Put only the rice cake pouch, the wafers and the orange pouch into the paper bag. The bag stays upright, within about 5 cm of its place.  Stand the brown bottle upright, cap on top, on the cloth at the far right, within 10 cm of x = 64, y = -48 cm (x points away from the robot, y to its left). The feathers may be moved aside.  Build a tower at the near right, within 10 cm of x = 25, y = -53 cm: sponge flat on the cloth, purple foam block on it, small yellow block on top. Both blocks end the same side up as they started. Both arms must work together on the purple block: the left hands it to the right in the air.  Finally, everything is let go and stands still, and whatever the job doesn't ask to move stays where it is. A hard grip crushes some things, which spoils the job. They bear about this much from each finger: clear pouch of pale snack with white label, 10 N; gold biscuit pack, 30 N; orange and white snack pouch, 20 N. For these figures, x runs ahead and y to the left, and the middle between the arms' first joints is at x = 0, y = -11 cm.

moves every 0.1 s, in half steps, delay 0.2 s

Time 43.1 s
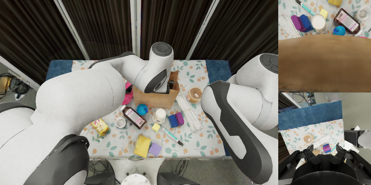C567 R577662301500600499483499401085e549553195 L521691336505600500401505510066e452572254

hold
L499496499
L498496496
L498496496
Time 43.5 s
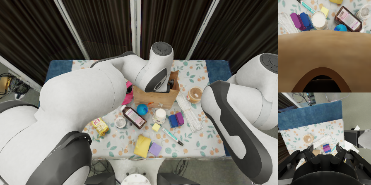C567 R577662301500600499483499401085e549553195 L522692337506600500401506510066e452573255

L498496496
L498496496
L497496497
L497496497
L497496497
L497496497
L497496497
L497496497
L497496497
L497496497
L497498497
L496498496
L497500494
L497500494
L497500494
L497500497
hold
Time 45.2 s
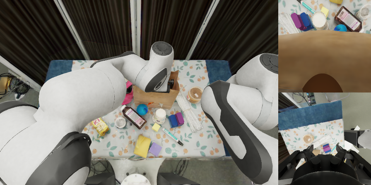C567 R576662301500600499483499401085e549553195 L522692337506600500401506510066e452573255

hold
hold
L499472499
L496444499
L494412497499500501500
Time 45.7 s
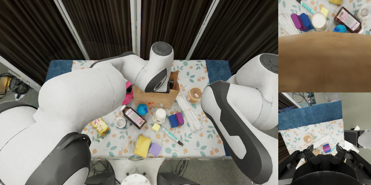C567 R577662301500600499483499401085e549553195 L522691336506600500401506510066e452572255

L496392496
L500376497499500501500
L504368498
L507366498494500500500
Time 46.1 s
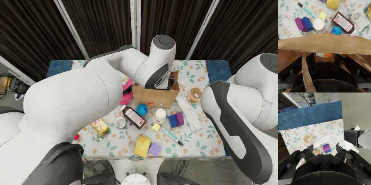C567 R576662301500600499483499401085e549553195 L520680336503600501401503510066e451569250

L510368498493500499500
R456526492501510499489 L489386498489496498500
R409552483503520494489 L470404497484494496500
R366576479504528490490 L429436494474486495500
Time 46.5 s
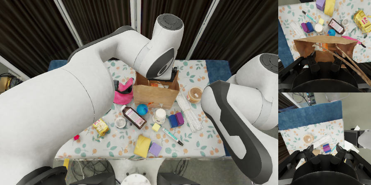C567 R576662301500600499483499401084e549553195 L518659336499600502400499510066e448564243

R345590476508532486500 L396460494467482494500
R341590477509534484500 L372484490461478491500
R347588483509534484500 L364498488460474490500
R350582494509534487500 L366510482461470489506
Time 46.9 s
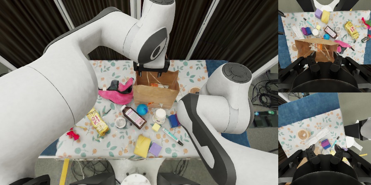C567 R557672299504600499472500404074e547553195 L505649334497600491400497502066e444561240

R349580504509534487500 L372520476463468487506
R345578514508532486500 L377532470463466484506
R344574524507530484500 L380540468461466483500
R338560533509530484500 L384550469463464482500
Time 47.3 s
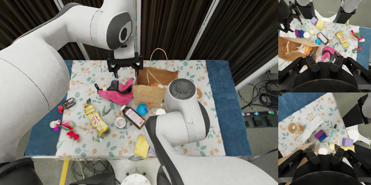C567 R534682296512599502456507410074e543553200 L481650333500596472401496486072e439561241

R334552540511532488500 L387558471462464479500
R354538522514534491500 L395572478464464477500
R373526502515538492500 L399584485464464474500
R416524479518536492500 L404596495464466472500
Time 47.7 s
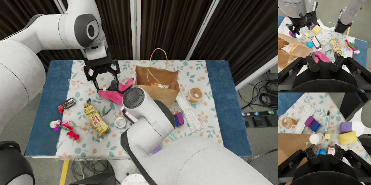C567 R510690297523597505445518419074e541553215 L459657326511589456406496467072e433561243

R448526462519534491500 L408604502464468472500
R476520470515522492500 L411610510464472469500
R492512485510512495500 L414612519464474469500
R501508496507506498500 L423614527466478469500
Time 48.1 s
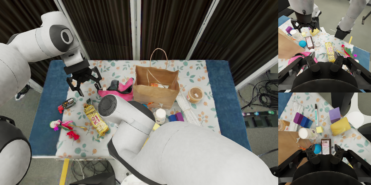C567 R496693293527596507432525431074e541555225 L440669321527578444412496452072e426566251

R506506503506502497500 L429616532469482469500e425630616
R506506503506502497500 L444620530473484470500e429636606
R506506503506502497500 L457620528476486470500
R504508501 L483586530485490475500
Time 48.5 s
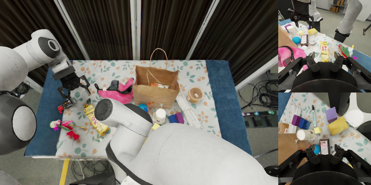C567 R495694292528596508429526434074e541555225 L425685319541564435418495443072e418577264

R503508497 L503552532492494482500
R500506497 L515522533499496486500
R499504499 L521502533502498489500
L518496530504498490500
